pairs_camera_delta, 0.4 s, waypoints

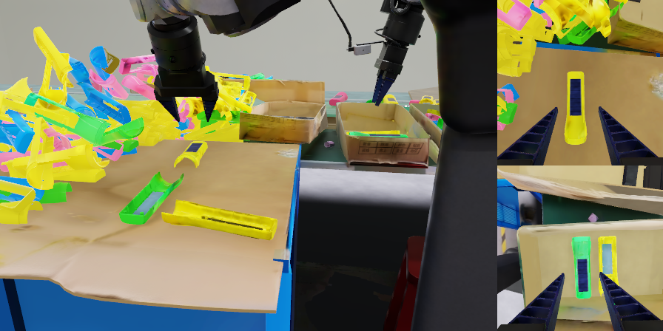R 351 -180 1065, -31 89 34, 15 -31 94, 55. L -123 -107 848, 5 59 81, 100 0 -7, 64. Camera 261, 0 -95 -32

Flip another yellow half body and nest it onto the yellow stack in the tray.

R: position x=+0 y=+0 z=+0 grip=+1 | L: position x=-7 y=+78 z=+22 rotation rx=-0.6 ry=+0.3 rz=+0.7 grip=+1
